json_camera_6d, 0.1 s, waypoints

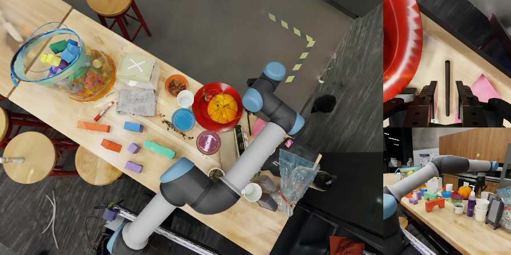R 290 -75 1023, -3 45 89, 99 -9 8, 19. Camera 1078, 0 -11 -99
{"arm": {"position": [0.290, -0.075, 1.023], "rotation": [-0.113, -0.889, 0.444, 0.993, -0.086, 0.081], "gripper": 0.019}}

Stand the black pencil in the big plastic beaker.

{"arm": {"position": [0.291, -0.076, 1.024], "rotation": [-0.110, -0.888, 0.447, 0.993, -0.081, 0.082], "gripper": 0.019}}
